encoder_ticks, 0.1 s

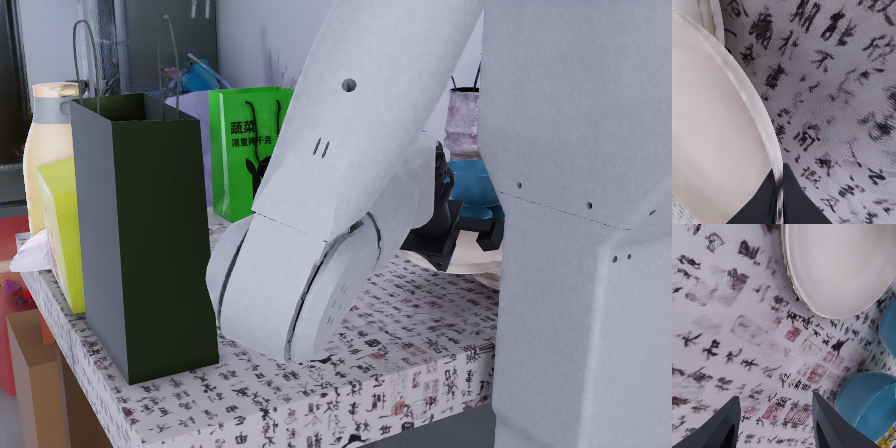R joints 30 -114 40 137 19 -19 -5, 224 -344 133, 37 29 -88, 70 54 47, 43. L joints -17 39 -37 -131 -73 -9 60, 264 31 76, 27 -46 -85, -43 73 -53, 3. Camera -577 720 461, 82 -49 -29, -51 -86 0
2386,747,2504,3608,2267,1830,1996,43,1851,2489,1626,561,1220,1946,2726,3

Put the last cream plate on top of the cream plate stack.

2386,747,2504,3608,2267,1830,1996,45,1908,2457,1579,584,1219,1886,2744,0
